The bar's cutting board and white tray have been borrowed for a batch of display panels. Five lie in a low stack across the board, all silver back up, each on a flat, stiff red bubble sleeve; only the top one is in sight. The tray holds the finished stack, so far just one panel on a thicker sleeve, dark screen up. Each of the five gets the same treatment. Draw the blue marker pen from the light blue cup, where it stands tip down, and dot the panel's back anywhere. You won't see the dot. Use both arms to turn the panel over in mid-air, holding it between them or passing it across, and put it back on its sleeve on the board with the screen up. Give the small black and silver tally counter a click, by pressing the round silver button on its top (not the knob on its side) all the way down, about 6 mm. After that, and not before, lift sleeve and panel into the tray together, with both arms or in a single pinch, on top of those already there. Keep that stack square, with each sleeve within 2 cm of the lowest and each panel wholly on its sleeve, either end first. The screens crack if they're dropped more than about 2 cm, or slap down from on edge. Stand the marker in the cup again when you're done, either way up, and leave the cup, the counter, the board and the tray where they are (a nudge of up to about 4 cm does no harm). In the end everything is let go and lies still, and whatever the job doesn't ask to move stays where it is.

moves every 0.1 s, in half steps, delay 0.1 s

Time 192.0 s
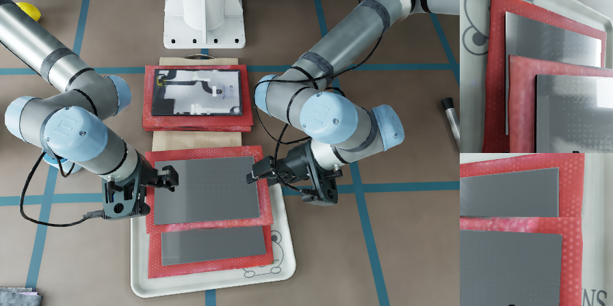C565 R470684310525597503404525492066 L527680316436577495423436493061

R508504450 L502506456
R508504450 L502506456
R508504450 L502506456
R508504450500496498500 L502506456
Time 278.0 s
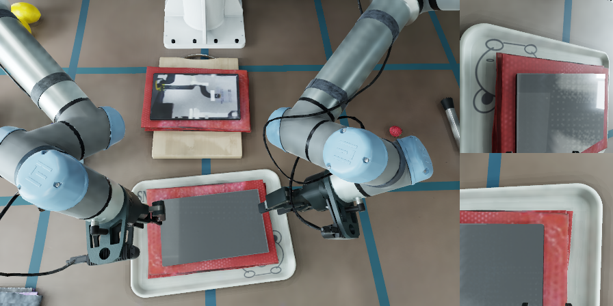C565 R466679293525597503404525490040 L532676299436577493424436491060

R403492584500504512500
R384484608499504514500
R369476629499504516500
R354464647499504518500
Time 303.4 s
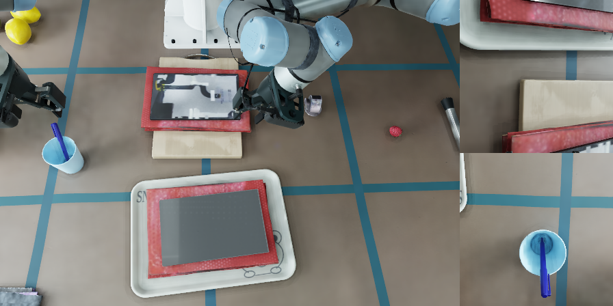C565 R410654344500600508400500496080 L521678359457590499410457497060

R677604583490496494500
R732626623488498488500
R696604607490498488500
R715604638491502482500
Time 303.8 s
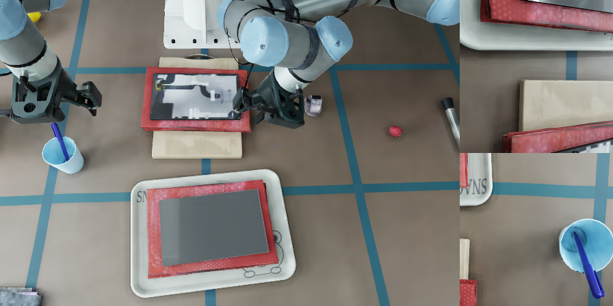C565 R431666354502600504400503495080 L521678359457590499410457497060

R656574606495502486500
R671572631495504482500
R667566638497506480500
R647554628499506480500
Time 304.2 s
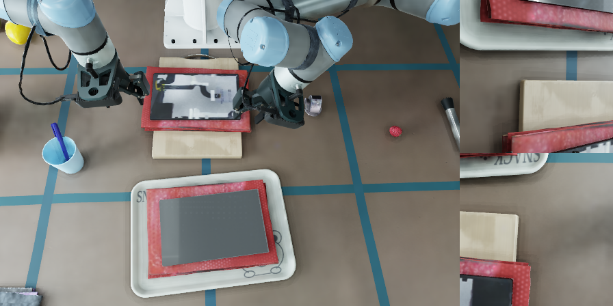C565 R451675368509600501401509496080 L521678359457590499410457497060

R608538596501504484500
R568524563500502490500
R537514535
R517508519
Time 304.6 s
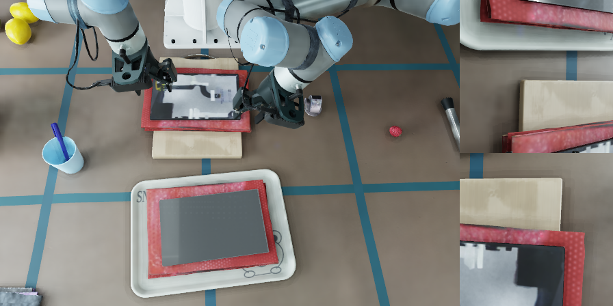C565 R464680379515599500401515497080 L521678359457590499410457497060

R508504510
R504504506
R502502504
hold
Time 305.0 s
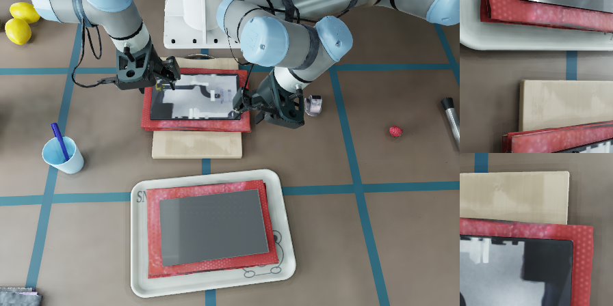C565 R465680380516599500401516497080 L521678359457590499410457497060

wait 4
R498506498 L500508500
R498514498 L500516500
R498520498 L500524500
R498526500 L500532500
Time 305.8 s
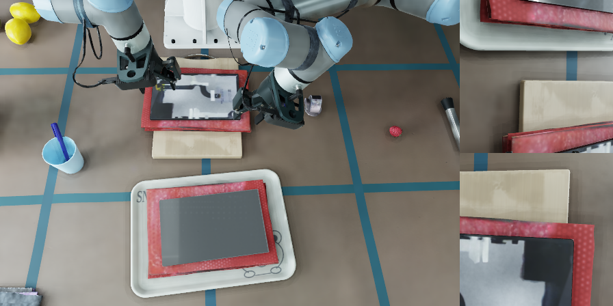C565 R465681380516599500401516497080 L521678358457590499410457497060

R498528500 L502536502
R498530502 L502536502
R498528502 L502536502
R498528502 L502534502
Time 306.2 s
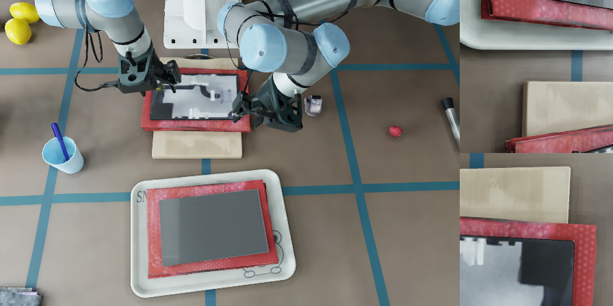C565 R465684380516599500401516497080 L521682358457590499410457497060

R500524500 L498532502
R500520500 L496528502
R506514500 L490520502
R510510500 L486514501
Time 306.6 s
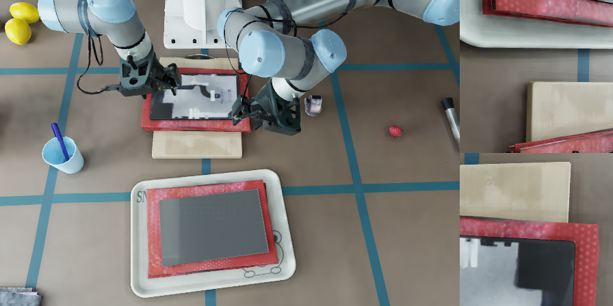C565 R465687380516599500401516497080 L521686358457590499410457497060

R518506501 L480508501
R522502501 L476504501
R532502501 L482502501
R538500501 L486500501
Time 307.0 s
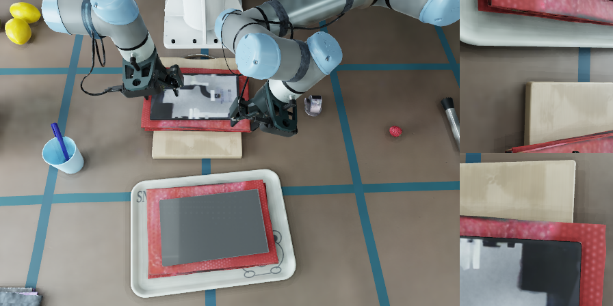C565 R467688380516599500401516497080 L519687358457590499410457497060

R542500502 L490500502
R540500502 L494500502
R542500502 L496500502
R542500502 L496500502
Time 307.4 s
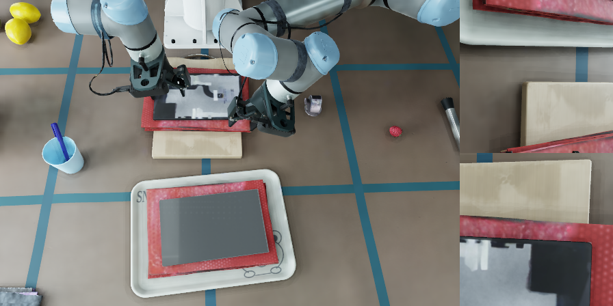C565 R472688380516599500401516497081 L518687358457590499410457497060

R544500502
R546500502
R548500502
R542500504
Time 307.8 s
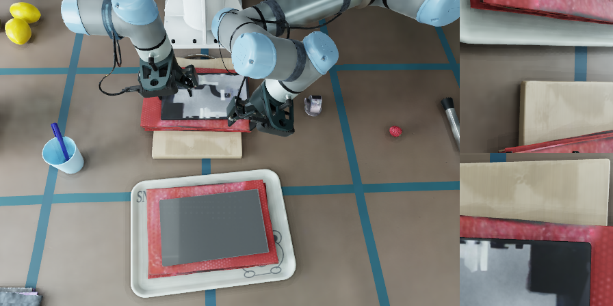C565 R477688380516599500401516497081 L518687359457590499410457497060

R532500503
R520500503
R512500502
R506500500
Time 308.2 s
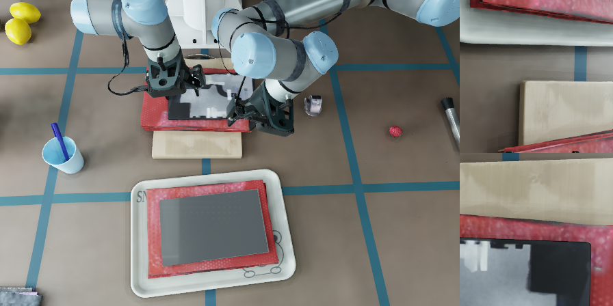C565 R480688381516599500401516497081 L518687359457590499410457497060

L512500498
L524500499
L536500499
L546498498
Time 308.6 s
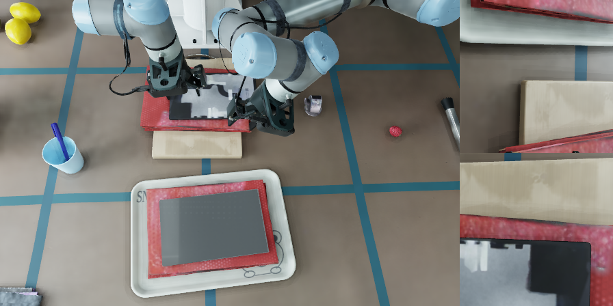C565 R481688381516599500401516497081 L519687359457590499410457497060

L548498498
L550498500
L540498506
L528500511
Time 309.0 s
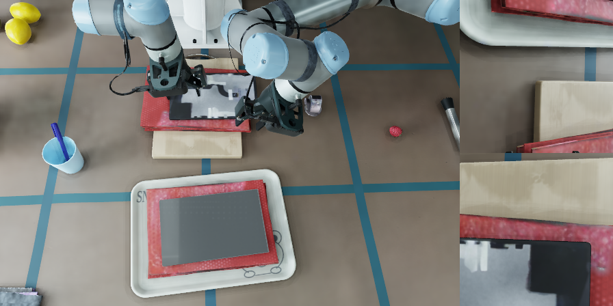C565 R481688381516599500401516497081 L524687359457590499410457497060

L517500517
L511500520
L507500528500500508500
L505498536499500516500
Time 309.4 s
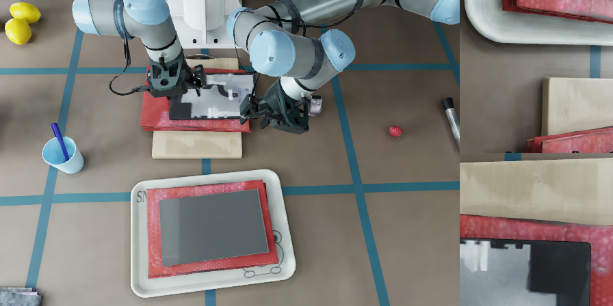C565 R481688381516599500401516497081 L526686361457590499410457497060

L504496540499500522500
L504494544499500528500
L504494544499500530500
L504494546499500530500
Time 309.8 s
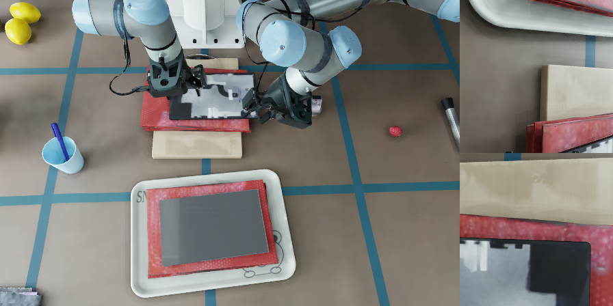C565 R481688381516599500401516497081 L526686365448586499414448498060

L504494546499500530500
L504494546499500530500
L504492546499500532500
L504492546499500532500
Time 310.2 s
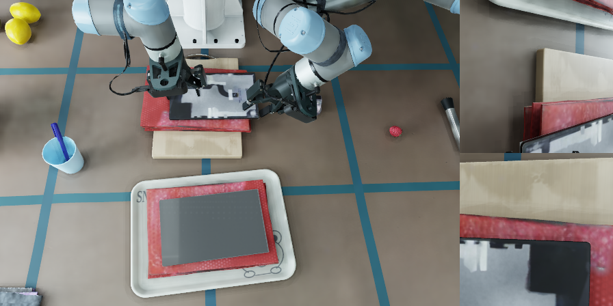C565 R481688381516599500401516497081 L527685371438578499422438498060

L506492546499500532500
L506492546499500532500
L506492546499500532500
L504492546499500532500
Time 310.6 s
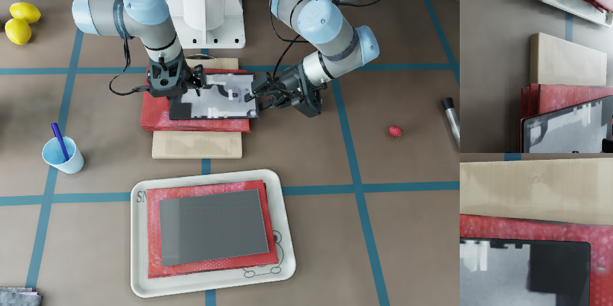C565 R481688381516599500401516497081 L527684376428569498431428498060

L500492542499500530500
L494494540501500528500
L487498530501500520500
L481502519501500514500
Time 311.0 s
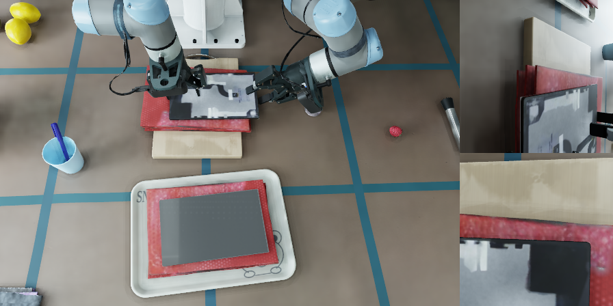C565 R481688381516599500401516497081 L527684381420560498440420499060

L476504511500500508500
L474506505
R502498500500502496500 L480498503
R504496500500502492500 L486488501
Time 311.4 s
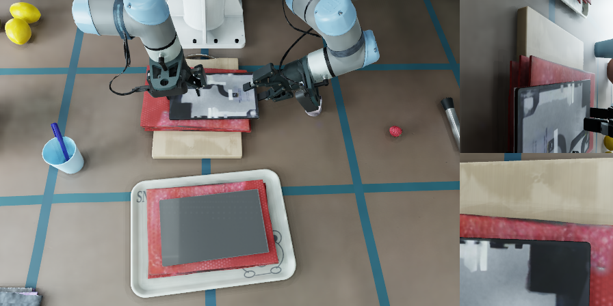C565 R481688381516599500401516497081 L524684382418557498443418499060

R496488500500502492500 L494474500499500516500
R488480500500500494500 L500464500499500532500
R486482499 L500466500499500532500
R480478499500500496480 L504460498498500544500
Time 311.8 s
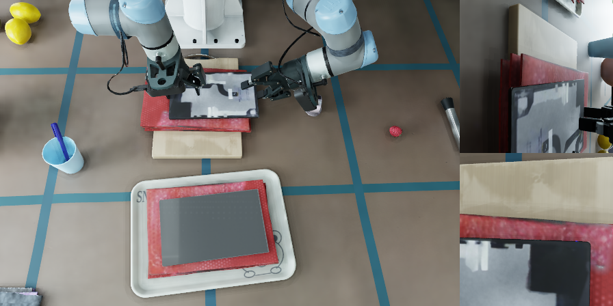C565 R481686381519598501402519498081 L523681383414551498449414499060

R474478497500500496480 L508456498498500550500
R468480497500500494480 L506456498498500546500
R464480497500500492490 L506456498499500538500
R460482496500500492492 L506460500501500526500
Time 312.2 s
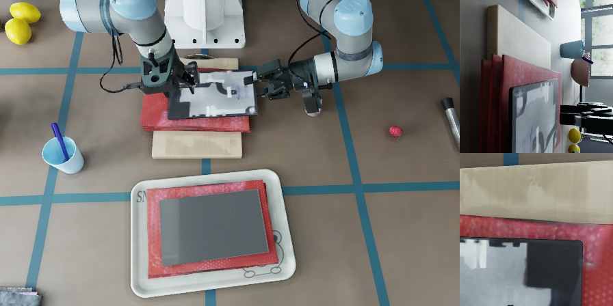C565 R477684381521598501402521498060 L523676383406534498466406500060

R458484498500500490500 L502464500501500516500
R458486498500500490500 L504472500502500508460
R456486498500500490500 L504478498500498504460
R456486498500500490500 L506484498500498502460
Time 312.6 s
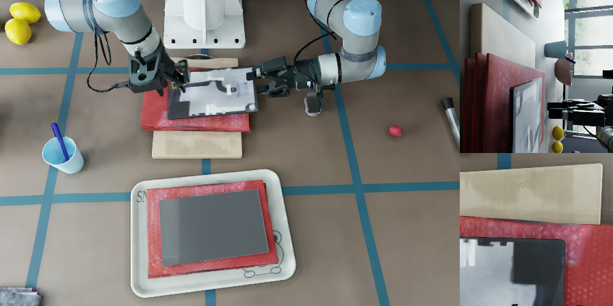C565 R473682381525597501403525498061 L524672383404528498472404499060

R456486496500500488500 L506490498
R456486496500500488500 L506492498500500500460
R456486496500500488500 L508494498500500500469
R458482498500500488500 L508494498500500500480
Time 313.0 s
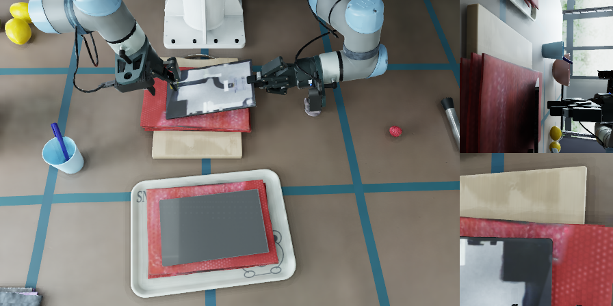C565 R467680381530596501405530498061 L524671383404527498473404499020

R462478499500500488500 L508494498500500500480
R470482499500500490500 L506494498500500500493
R476478497500500490500 L504492498500500500495
R480478497500500488500 L504490498500500500495
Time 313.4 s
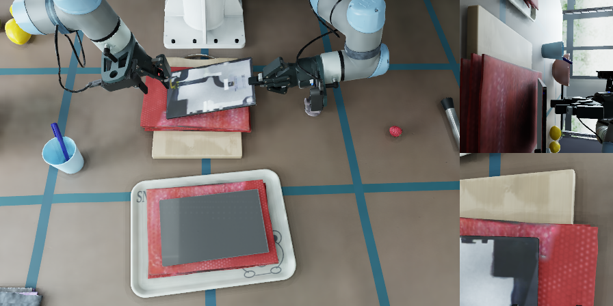C565 R463678381534594501406534498061 L525671383404527498473404499006

R484478497500500488500 L504490498500500500495
R486476497498500488500 L504490498
R488476498498500488500 L502490498
R490476500498500488500 L502490498
